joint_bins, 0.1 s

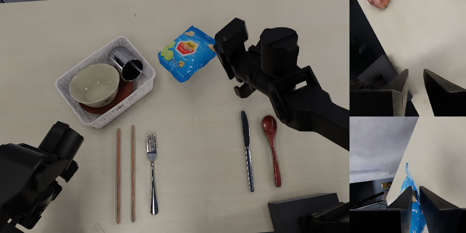R joints 14 95 43 20 -12 77, 422 -156 165, 76 41 -50, -40 -33 -86, 9. L joints -29 79 56 -85 -19 -82, 156 276 145, -10 43 -90, 75 -57 -35, 19. Camera 122 -5 769, 26 -4 -96, -17 -99 0

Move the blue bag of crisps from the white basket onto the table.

118 128 118 138 120 119 21 128 128 128 128 128 128 57
